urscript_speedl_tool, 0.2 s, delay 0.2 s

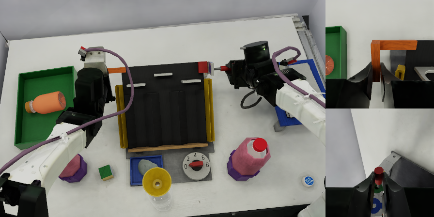R 195 741 492, -1 73 69, 6 69 -72, 16. L -192 739 441, -6 47 88, 100 0 7, 14. Camera 888, -2 90 44, 100 2 0

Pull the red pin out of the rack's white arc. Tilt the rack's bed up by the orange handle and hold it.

speedl(in_tool([0.001, 0.002, 0.004, 0.00, 0.00, 0.00]), a=5) # right
rq_move(255) # right
speedl(in_tool([0.000, 0.003, 0.000, 0.00, 0.00, 0.00]), a=5) # left
rq_move(255) # left
